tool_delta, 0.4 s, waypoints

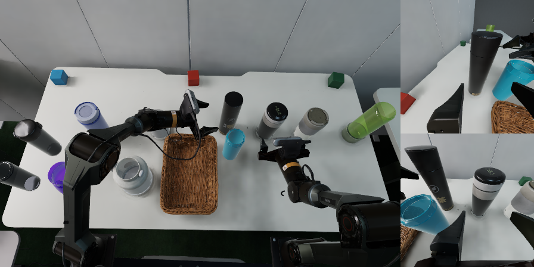R 284 779 336, -6 48 87, 100 1 6, 95. L 54 773 425, 90 36 25, 28 -2 -96, 97. Camera 923, 2 91 42, 100 -2 0

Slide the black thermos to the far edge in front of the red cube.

R519504501498507500501 L513497496503502503501
